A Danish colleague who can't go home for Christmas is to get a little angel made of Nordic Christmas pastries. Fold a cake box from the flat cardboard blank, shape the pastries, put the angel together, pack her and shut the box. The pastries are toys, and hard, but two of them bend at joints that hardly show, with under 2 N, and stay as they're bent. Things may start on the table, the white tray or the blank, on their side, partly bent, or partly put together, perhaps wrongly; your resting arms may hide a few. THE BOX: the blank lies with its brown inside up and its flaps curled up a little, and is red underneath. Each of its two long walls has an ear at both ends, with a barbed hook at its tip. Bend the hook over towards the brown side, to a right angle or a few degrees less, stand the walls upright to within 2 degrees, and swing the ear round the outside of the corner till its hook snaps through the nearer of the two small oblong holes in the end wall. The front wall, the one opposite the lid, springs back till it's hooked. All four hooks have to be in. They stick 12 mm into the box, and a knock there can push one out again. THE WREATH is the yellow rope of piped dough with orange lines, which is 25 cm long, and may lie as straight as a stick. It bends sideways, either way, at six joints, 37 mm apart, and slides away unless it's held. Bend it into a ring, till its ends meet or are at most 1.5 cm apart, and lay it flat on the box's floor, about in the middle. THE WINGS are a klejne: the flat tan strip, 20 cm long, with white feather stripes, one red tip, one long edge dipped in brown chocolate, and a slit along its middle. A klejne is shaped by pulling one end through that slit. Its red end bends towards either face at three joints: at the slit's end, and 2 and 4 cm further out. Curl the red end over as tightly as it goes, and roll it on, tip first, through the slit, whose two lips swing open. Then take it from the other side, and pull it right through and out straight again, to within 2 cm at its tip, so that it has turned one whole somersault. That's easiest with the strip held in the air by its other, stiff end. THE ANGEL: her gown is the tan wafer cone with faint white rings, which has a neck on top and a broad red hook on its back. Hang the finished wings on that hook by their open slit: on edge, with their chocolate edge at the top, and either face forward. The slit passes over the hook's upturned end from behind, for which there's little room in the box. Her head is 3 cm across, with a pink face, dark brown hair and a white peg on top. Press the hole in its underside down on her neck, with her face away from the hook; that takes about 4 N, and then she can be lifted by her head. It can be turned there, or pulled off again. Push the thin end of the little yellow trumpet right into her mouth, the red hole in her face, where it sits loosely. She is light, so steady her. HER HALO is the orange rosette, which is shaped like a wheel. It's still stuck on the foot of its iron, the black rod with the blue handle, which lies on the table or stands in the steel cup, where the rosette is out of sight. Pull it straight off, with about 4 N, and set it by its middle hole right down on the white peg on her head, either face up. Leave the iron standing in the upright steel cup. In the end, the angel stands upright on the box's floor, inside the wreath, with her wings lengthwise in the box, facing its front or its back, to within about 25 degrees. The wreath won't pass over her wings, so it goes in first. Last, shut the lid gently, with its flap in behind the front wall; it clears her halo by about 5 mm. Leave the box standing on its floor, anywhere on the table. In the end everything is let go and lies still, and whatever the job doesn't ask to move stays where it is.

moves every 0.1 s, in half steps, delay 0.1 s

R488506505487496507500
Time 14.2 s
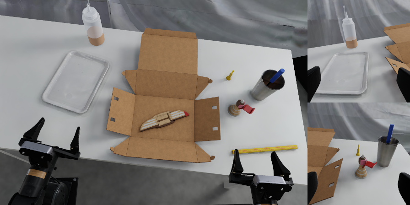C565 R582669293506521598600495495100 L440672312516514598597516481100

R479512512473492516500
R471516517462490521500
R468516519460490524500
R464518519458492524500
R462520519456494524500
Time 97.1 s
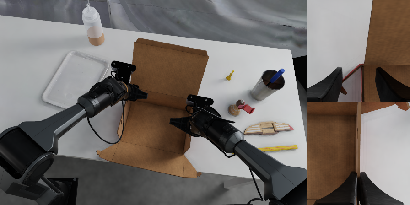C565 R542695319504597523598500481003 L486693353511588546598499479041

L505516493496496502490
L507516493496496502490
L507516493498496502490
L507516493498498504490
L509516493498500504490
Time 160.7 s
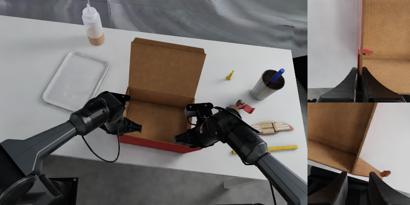C565 R541685305491599507599508512026 L480697315500600504599500485005

R530498499496550496500
R532502499495548494500
R532506497493548495500
R532510497493548495500
R532512497492548495500
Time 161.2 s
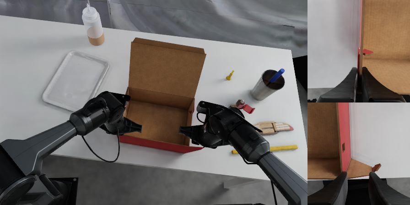C565 R546686305494600506597507478026 L480697315500600504599500485005

R530514497492544495500
R528512500493538495500
R524510498493534495500
R518506498495522494500
R518506498498520496500
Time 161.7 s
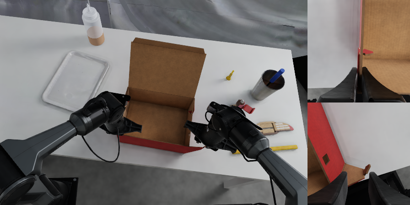C565 R550689305497600502588503452026 L480697315500600504599500485005

R520506498498520496500
R520508498496524496500
R516504501498518496500
R512500501500510496500
R508498501
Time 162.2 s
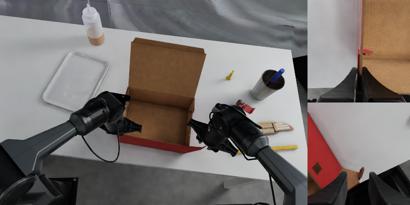C565 R552691305499600500581501441026 L480697315500600504599500485005

R508498499
R506496499
R506496499
R506496501
R506496501
R506496501
R506496501
R506496501
R506496499
R504496502
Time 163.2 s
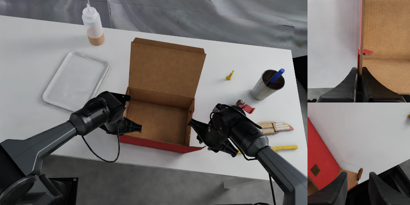C565 R553691305500600500580500440026 L480697315500600504599500485005

R504496502
R502496502
R502496502
R502496502
R502496502
R502496502
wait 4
R500508502
R500518504502498500500
R500526504
R500524504
R500524504500496500500
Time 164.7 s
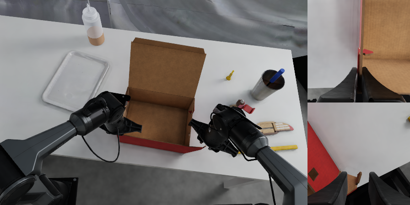C565 R554693305500600501580500440026 L480697315500600504599500485005

R500524502
R500526502
R500526502
R500526502500494500500
R500520502
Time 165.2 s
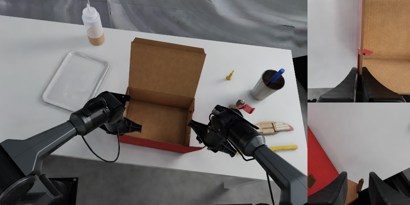C565 R554696306500600501580501440026 L480697315500600504599500485005

R502516500
R502512500
R502510498
R500508498
R500508498
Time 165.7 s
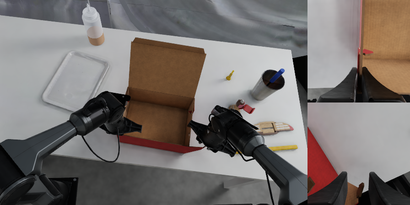C565 R554697306500600502581501441026 L480697315500600504599500485005

R500508498
R500508498
R500508498
R500508498
R500506498
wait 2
R500500500500500500495
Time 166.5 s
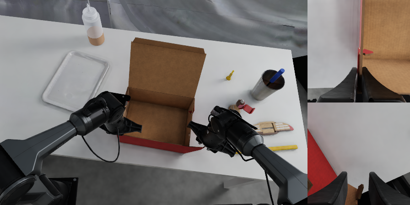C565 R554698306500600501581501442026 L480697315500600504599500485005

R500500500500500500495
R500500500500500500490
R500500500500500500490
R500500500500500500491
R500500500500500500493
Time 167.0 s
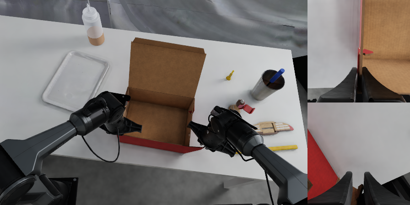C565 R554698306500600501581501442012 L480697315500600504599500485005

R500500500500500500495
R498500500500500500495
hold
hold
hold
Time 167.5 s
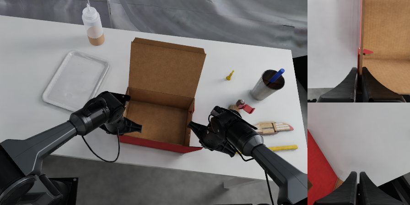C565 R554698306500600501582501442003 L480697315500600504599500485005

R500500500500500500505
R496500502500484500500
R494500505500468500500
R491500507500454500500
R491500509500448500500
R491500509498448500500
R489500507498448500500
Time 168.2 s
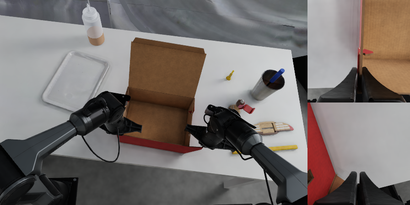C565 R553698307500600501593501463003 L480697315500600504599500485005

R488500505498450500500
R488500503498450500500
R488500503498450500500
R488500501498448500500
R488500501498448500500
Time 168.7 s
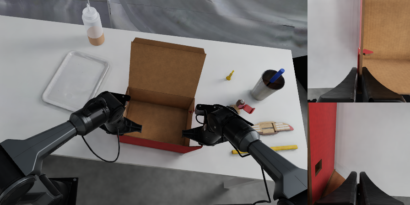C565 R551698308499600501600501498003 L480697315500600504599500485005

R488500499498448500500
R488500499498452500500
R490500499498454500500
R492500499498470500500
R496500498498484500500
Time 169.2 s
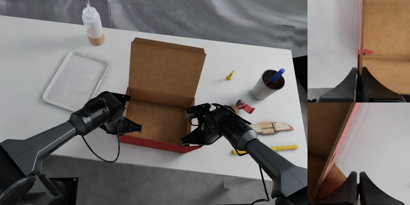C565 R549698309499600501595501531003 L480697315500600504599500485005

R496500498498496500514
R498500498498500500510
R498500498500500500505
R498498500
R498498498
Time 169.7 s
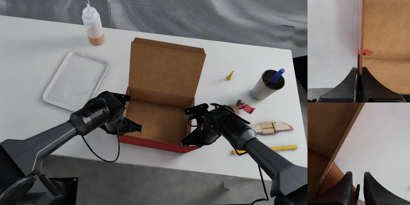C565 R549699308499600500594501535013 L480697315500600504599500485005

R498498498
R500482496
R500466496
R500450498
R498440498
R498452500
R498470498
R500482498
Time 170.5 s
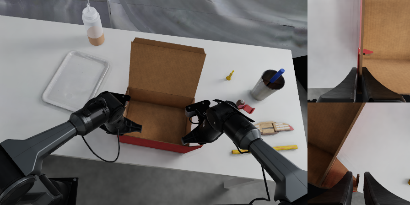C565 R549693308500600500594500535013 L480697315500600504599500485005

R498486498
R498486500
R498486500
R498486500
R498486498
R498486500
R498488500
R498488500
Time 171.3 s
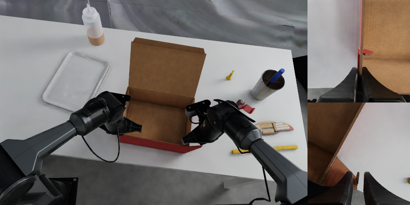C565 R549692308500600500594500535013 L480697315500600504599500485005

R498490500
R498490500
R498490500
R498490500
R498490500
R500492500
R500496500
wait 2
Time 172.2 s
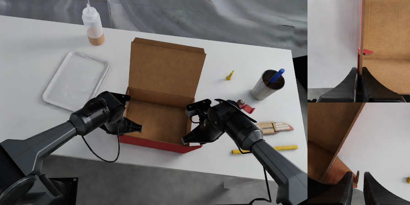C565 R549691308499600500594500535013 L480697315500600504599500485005

hold
R492492497500516502512
R486484495500532502512
R481482494500544502519
R479482492500550500514
R479486492500550500520
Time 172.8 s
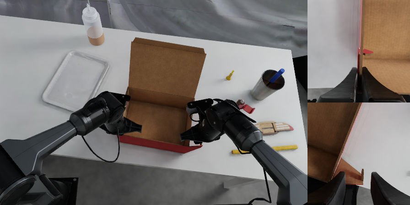C565 R547689308499600501598501520034 L480697315500600504599500485005

R481488492500550500514
R483490493502550500519
R484494495502550500513
R484496495502550500519
R484500495502550500514
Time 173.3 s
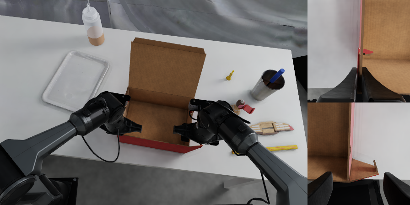C565 R542686307499600502599501486065 L480697315500600504599500485005

R483504493500550498520
R484508495500552498513
R486512495500546498512
R488518495500542498506
R490518497500534498500
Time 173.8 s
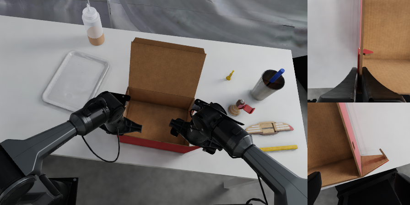C565 R539686305500600504589502454091 L480697315500600504599500485005

R490522499500532498500
R490524499498532496500
R492522499498526496500
R496518500498516498500
R498514502500506498500
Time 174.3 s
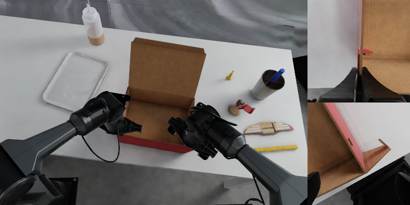C565 R537688304502600503577501436092 L480697315500600504599500485005

R500512504
R500512504
R500512504
R500512504
R500512502
R500512504
R500510502
R500508502
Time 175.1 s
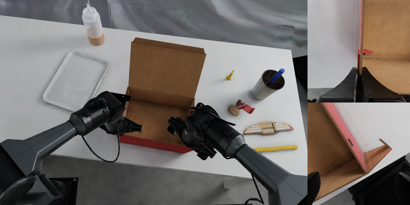C565 R537688304502600503576501435092 L480697315500600504599500485005

R500508502
R500508502
R500508502
R500508502
R500508502
R500506500
R502504500
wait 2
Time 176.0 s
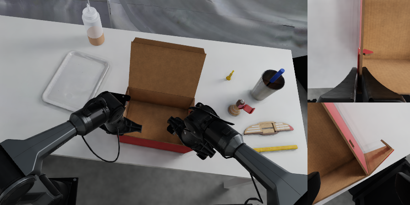C565 R537689305502600503576500435093 L480697315500600504599500485005

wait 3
R502516498
R500528498
R498538500
R498540502
R498528502
R498514502
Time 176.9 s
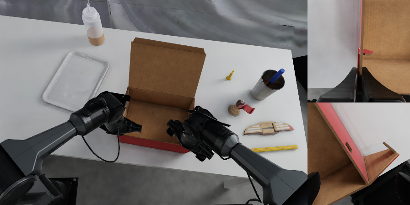C565 R537695304503600503576500435093 L480697315500600504599500485005

R498504500
R503500508500490500495
R505500514500480500495
R504500518500474500490
R508498517502466500490
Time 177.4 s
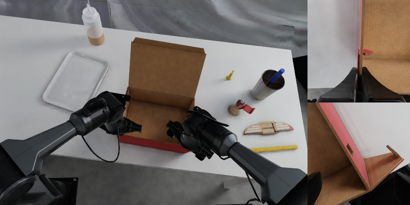C565 R537697305503600503580499440087 L480697315500600504599500485005

R510496519502458502490
R507496513502468502490
R503496510502464502490
R499496508502460502490
R499494506502464502490
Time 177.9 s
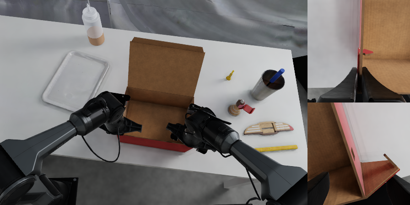C565 R539697307503600502592498460068 L480697315501600504599500486005

R499494506502476504490
R497494506504486504490
R497494506504488504490
R497492506505488506490
R497492506505488506490
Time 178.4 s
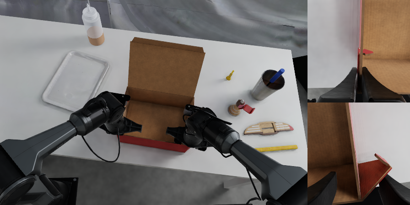C565 R539698306503600502597497474050 L480697315501600504599500486005

R497490506505490506490
R495490507505490506490
R495490507505492506490
R495490507505492506490
R495488507505492506490
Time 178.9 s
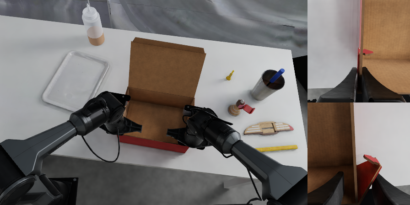C565 R540698306503600502598497480032 L480697315501600504599500485005

R495488507505492506490
R493488507505494506490
R493488507505496506490
R490488505505498506490
R490488505505500506492
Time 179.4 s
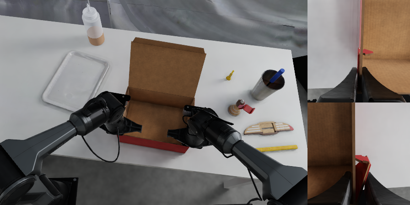C565 R540698306503600502599497483014 L480697315501600504599500485005

R492488505505500506494
R494488505505500506495
R496488504502500504495
R498488504502500504495
R498488504502500504495
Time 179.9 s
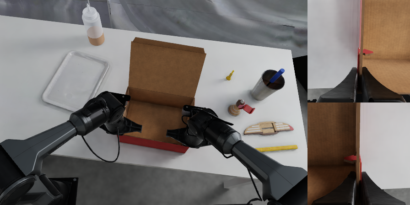C565 R539698307502600503599499484005 L480697315501600504599500485005

R498488504502502504505
R498488504
R498490504
R498488504
R498488504
R498488504
R498490504502502504517 L500500500500500500518
R498490504502502504517 L500500500500500500518
R498490502502502502511 L502500500500500500511
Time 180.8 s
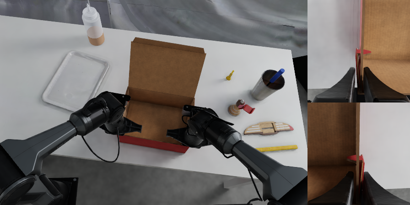C565 R540698307502600503599499484016 L479697315500600504599500485016

R496490502
R496490502
R496490502
R496490502 L500496500
R496490504
R496492502
R498496502
R502462500500496502500 L502460498504500498500
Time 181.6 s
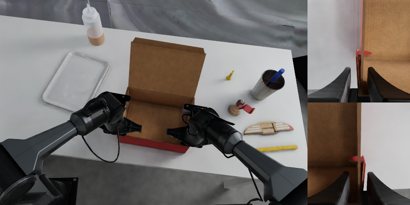C565 R539697307501600504599500484021 L479698315500600504599500484021

R508426497500490502500 L504424498508500495500
R524430494500476500500 L510424499521500490500
R537456491500462500500 L516442497533500485500
R547484490498452498500 L520464496540500478500
R549496490498448498500 L524474500542500474500
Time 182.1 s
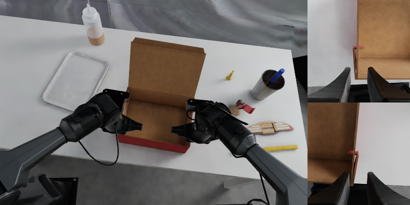C565 R542687308499600506600501497021 L481688315505599516599497484021

R549500490496446498500 L526474504541500468500
R549502490498446498500 L528472504539500464500
R549504490498446500506 L530470503537502461505
R547506488498448500506 L532470501535502459505
R547508490498448500500 L534468499530504457500
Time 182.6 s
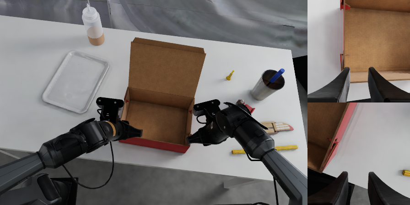C565 R554686307498600505594500535026 L486684315527586543596479481026

R545508490498446500500 L534466499528504455500
R545512492498446500500 L536464497524504452500
R545512492500446500500 L536462497522506450500
R546516494500446500500 L538460495518506448500
R544518496500448502500 L537458493516508448500
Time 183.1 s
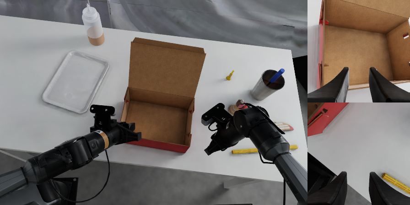C565 R562688305498600503577500563027 L491680315549569554587458475026

R544520496500448502505 L536458493509508447506
R544522496502446502505 L535456491505510447506
R544524496502446502500 L535456491499512448500
R544528496502446502500 L535454489495514448500
R542530496500448502500 L531458489492514453500
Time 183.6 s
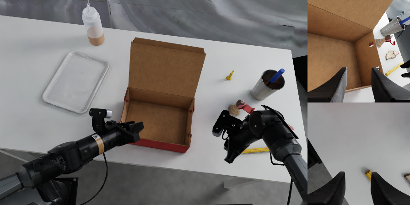C565 R572691304496600502550500587031 L498673314571546553567432469031

R544534496500448502500 L527464490489514461500
R544540496498448502500 L519478492492510477500
R542542494498450502500 L510488495497506488500
R528532496498464502500 L504496500
R522530494498468502500
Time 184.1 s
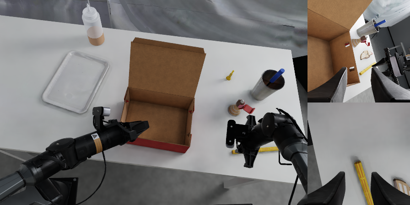C565 R582697303495600501518499598031 L502668312583532546549419469031

R520528494498474502500
R520528494496474502500
R516526495496478502500
R512522495496484502500
R510522495496486502500
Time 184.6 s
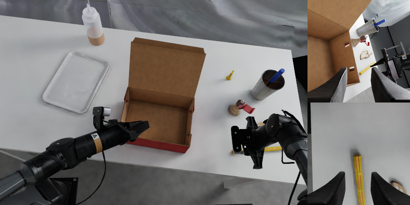C565 R586700303495600501500499600031 L502668312583532546549419469031

R509522493496486502500
R509522493496484502500
R509522493496486502500
R505518493496490502500
R503514494496494502500
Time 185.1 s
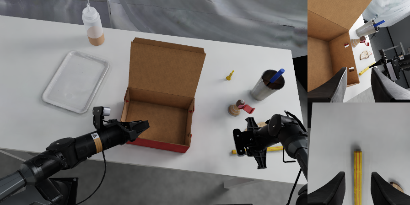C565 R588702303495600500491499600031 L502668312583532546549418469031

R499512492
R499512492
R497512492
R497512494
R497510494
R497510494
R497510494
R497510494
R497510494
R497508494
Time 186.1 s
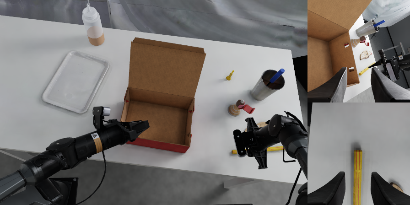C565 R589703303495600500489499599031 L502668312583532546549418469031

R497508494
R498508496
R498506496
R500504498
R500504498
R498504498
R498504498
R498504498
R498504498
R498504498
R498504498
hold
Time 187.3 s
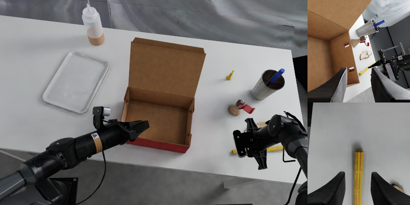C565 R589704303494600499489500599031 L502668312583532546549418469031

hold
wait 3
R498520500
R496536502500502500500
R494534503
R494532505
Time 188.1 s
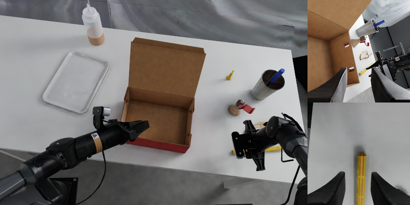C565 R588707302494600498490501599031 L502668312583532546549418469031

R494528505
R494526503
R494518503
R496516502
R496516502
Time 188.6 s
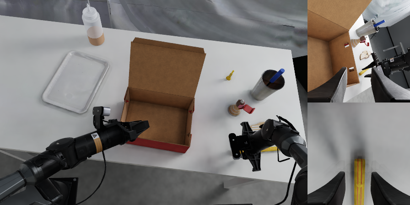C565 R588713303494600499490500600031 L502668312583532546549418469031

R496518502
R496518502
R494516503
R496508500
R496504500
